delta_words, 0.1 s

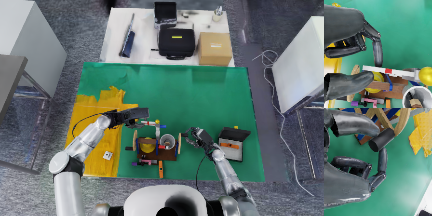R 142 1180 370, -98 21 5, 7 9 99, 20, tips 66 134 62, 40 128 141, 26 99 68, 2 107 71, -20 113 68. L -80 1029 381, 64 66 -40, -46 -9 -88, 9, tips 44 -128 75, 7 -123 143, -8 -97 68, -29 -99 69, -49 -98 67. Camera 1326, 1 91 41, 100 -1 0

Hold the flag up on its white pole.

R right 0 tipaway 0 close 20t500500500i500500500 L close 7t500500500i500500500
